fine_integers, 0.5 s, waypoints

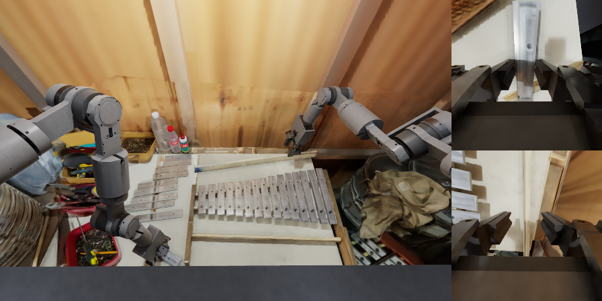R 725 -306 101, 8 10 -99, 98 15 9, 49. L 283 245 26, 1 0 -100, -90 43 -1, 33. Base. Camera 107 1 931, 59 0 -81, 0 -100 0
72518,-30576,10110,-20345,-23730,-2029,4932,28274,24465,2580,-16656,26537,-158,3255,0,0,0

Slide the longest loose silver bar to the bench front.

72535,-30572,10137,-20359,-23723,-2047,4930,26082,23648,2419,-15885,26978,-162,0,0,0,2
